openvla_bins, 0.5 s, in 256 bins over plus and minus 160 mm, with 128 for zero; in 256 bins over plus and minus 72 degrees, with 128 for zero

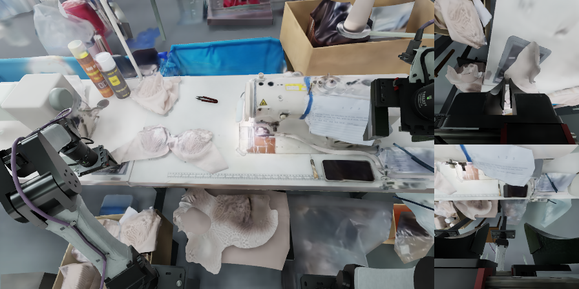R 347 -20 443, 9 11 99, 100 3 -9, 87. L -373 77 802, 6 46 89, -34 -83 45, 9. Camera 700, -9 -54 -84

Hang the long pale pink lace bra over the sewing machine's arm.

128 128 128 128 128 128 255 128 128 127 128 128 129 0
